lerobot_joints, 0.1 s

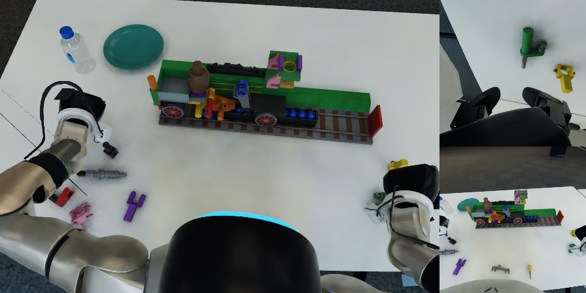R joints -18 -103 67 -36 -48 50 15, 229 -350 91, 2 -63 -78, 97 22 -15, 34, tips -16 58 133, -16 99 130, -51 38 63. L joints -38 81 -72 5 15 27 6, 313 360 67, 2 36 -93, 99 -12 -3, 12, tips 3 70 124, 4 90 130, 43 37 57. Camera -4 10 699, 44 6 -90, 14 -99 0
{"right_j1.pos": -18.2, "right_j2.pos": -102.6, "right_j3.pos": 66.7, "right_j4.pos": -36.2, "right_j5.pos": -47.9, "right_j6.pos": 50.0, "right_j7.pos": 14.9, "right_grip.pos": 35, "right_thumb_x.pos": -15.9, "right_thumb_y.pos": 57.9, "right_thumb_z.pos": 133.0, "right_index_x.pos": -16.4, "right_index_y.pos": 99.2, "right_index_z.pos": 130.3, "right_middle_x.pos": -50.7, "right_middle_y.pos": 38.3, "right_middle_z.pos": 62.9, "left_j1.pos": -38.5, "left_j2.pos": 80.5, "left_j3.pos": -72.1, "left_j4.pos": 5.1, "left_j5.pos": 15.5, "left_j6.pos": 26.6, "left_j7.pos": 6.1, "left_grip.pos": 13, "left_thumb_x.pos": 2.5, "left_thumb_y.pos": 70.1, "left_thumb_z.pos": 124.1, "left_index_x.pos": 3.8, "left_index_y.pos": 89.7, "left_index_z.pos": 130.0, "left_middle_x.pos": 42.7, "left_middle_y.pos": 37.0, "left_middle_z.pos": 57.2}

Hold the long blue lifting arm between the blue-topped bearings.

{"right_j1.pos": -18.2, "right_j2.pos": -102.6, "right_j3.pos": 66.7, "right_j4.pos": -36.2, "right_j5.pos": -47.9, "right_j6.pos": 50.0, "right_j7.pos": 14.9, "right_grip.pos": 42, "right_thumb_x.pos": -15.8, "right_thumb_y.pos": 58.8, "right_thumb_z.pos": 132.9, "right_index_x.pos": -16.3, "right_index_y.pos": 98.6, "right_index_z.pos": 130.1, "right_middle_x.pos": -50.7, "right_middle_y.pos": 38.3, "right_middle_z.pos": 62.9, "left_j1.pos": -39.7, "left_j2.pos": 88.9, "left_j3.pos": -71.3, "left_j4.pos": -3.5, "left_j5.pos": 17.4, "left_j6.pos": 17.4, "left_j7.pos": 7.9, "left_grip.pos": 0, "left_thumb_x.pos": 2.5, "left_thumb_y.pos": 70.1, "left_thumb_z.pos": 124.1, "left_index_x.pos": 3.8, "left_index_y.pos": 89.7, "left_index_z.pos": 130.0, "left_middle_x.pos": 42.7, "left_middle_y.pos": 37.0, "left_middle_z.pos": 57.2}
